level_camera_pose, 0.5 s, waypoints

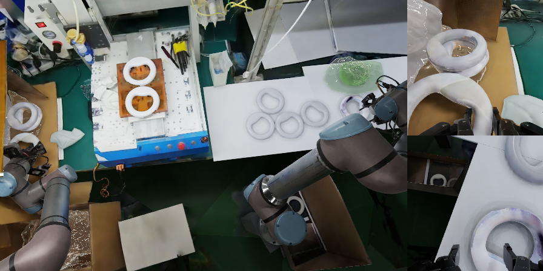R 747 1158 435, -3 100 1, -44 -2 90, 61. L -746 1164 290, -18 74 65, 97 0 26, 29. Camera 1220, 0 96 28, 100 0 0
R687790359497600501456498590061 L314791323482574565597500526029

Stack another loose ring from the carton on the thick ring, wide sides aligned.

R658764362498600501428498569060 L314790323482573566597500526000
